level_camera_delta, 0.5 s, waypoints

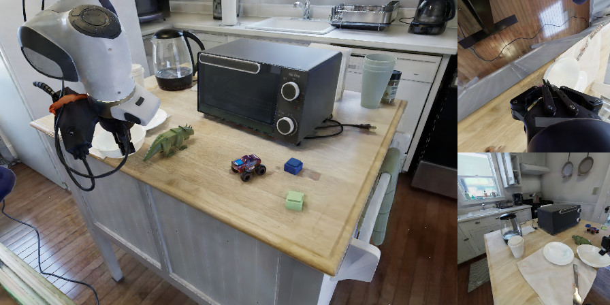R -269 367 585, -21 90 38, -44 -44 79, 3. Camera 412, -2 55 84, 100 4 0

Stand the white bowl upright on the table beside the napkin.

R504507505500500500497
